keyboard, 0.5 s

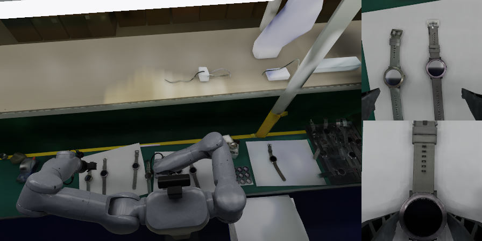R -126 1315 420, -1 98 21, 100 0 3, 45. L -547 1170 397, -2 98 21, 100 0 8, 82. Camera 1339, -2 85 52, 100 2 0

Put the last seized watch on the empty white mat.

R> a13 r34 s1 z21
